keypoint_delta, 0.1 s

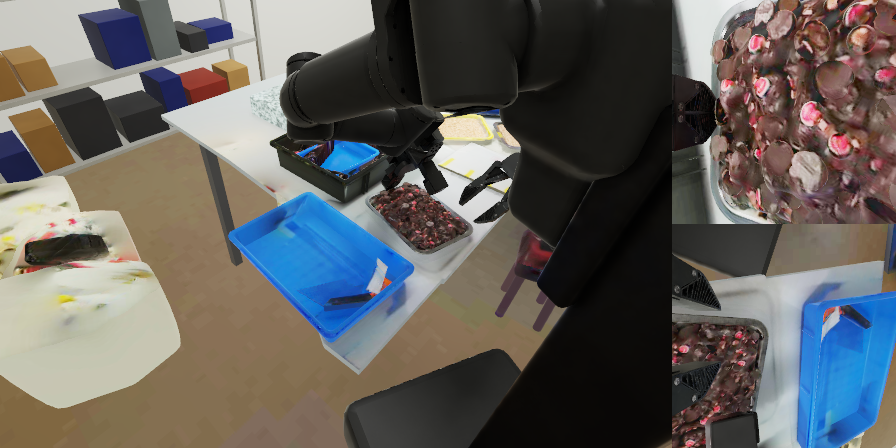R 304 545 653, -68 72 -12, -49 -32 81, 48. L 149 632 857, -22 91 36, -86 0 -52, 0. Camera 657, 0 67 74, 100 0 0

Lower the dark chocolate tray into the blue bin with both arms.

R502500498501502498497499505 L506502487502500498502500498
